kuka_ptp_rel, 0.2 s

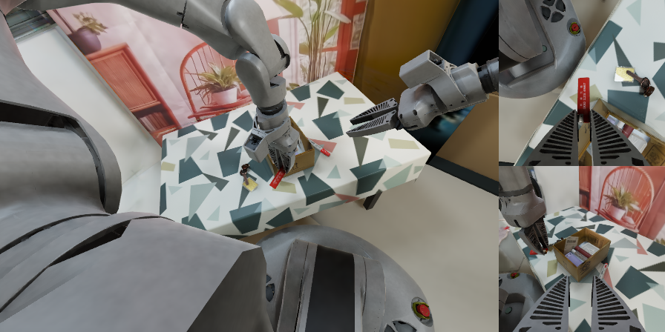R joints -7 -57 -45 -113 38 -41 52, 494 -4 212, 11 76 -65, 99 -14 0, 40. L joints -79 42 148 -121 29 -36 -36, 383 176 129, 5 -3 -100, 39 92 -1, 21. Base. Head 25 54. Camera 29 48 643, 51 36 -78, 32 -92 -22

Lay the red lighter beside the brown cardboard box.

R: GRIP(41.7)
L: PTP_REL {A1 0.06, A2 -0.28, A3 -0.04, A4 0.80, A5 -2.67, A6 1.76, A7 -0.04}
L: GRIP(15.6)
